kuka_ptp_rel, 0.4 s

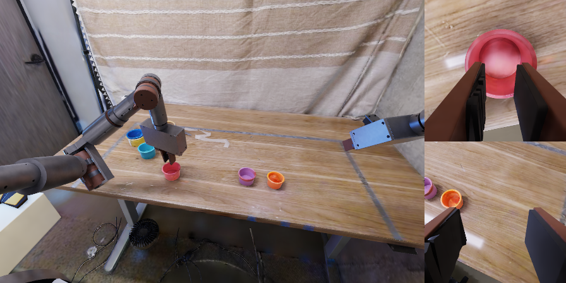R joints -30 78 85 -107 33 123 6, 668 -180 248, 54 34 -77, 54 -84 0, 42. L joints -138 -62 126 -112 -55 123 -57, 610 361 85, 9 -1 -100, -14 -99 0, 19. Torso joints 455. Base. Head 20 36. Camera 144 26 558, 76 28 -58, 34 -94 0

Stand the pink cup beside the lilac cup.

R: GRIP(40.8)
L: PTP_REL {A1 1.75, A2 2.27, A3 3.09, A4 -0.27, A5 0.28, A6 -4.94, A7 -0.73}
L: GRIP(15.3)
SET_base({forward 0.0, left 0.0, turn_left -0.06})
